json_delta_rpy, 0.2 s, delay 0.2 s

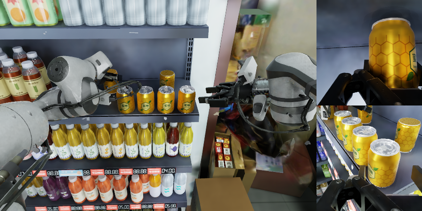R 537 -41 88, 30 89 -34, 95 -32 0, 74. L 631 352 73, 87 -3 -50, 4 100 0, 67. Camera -108 2 474, 81 16 -57, 19 -98 0

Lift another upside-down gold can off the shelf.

{"right": {"grip": 0.84}, "left": {"grip": 0.30}}
